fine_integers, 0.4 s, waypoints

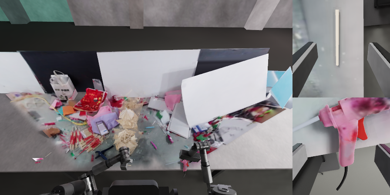R 379 -402 99, 1 1 -100, -21 -98 -2, 59. L 370 111 77, 1 0 -100, -99 11 -1, 44. Camera -44 -30 1373, 67 -2 -74, -2 -100 2
37855,-40156,9873,-31085,3366,-146,5913,36984,11135,7697,-20910,23411,-97,4409

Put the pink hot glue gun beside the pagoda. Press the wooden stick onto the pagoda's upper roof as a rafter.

37153,-40284,9153,-31135,3508,-35,5877,36781,11332,7051,-20858,23460,-65,4393
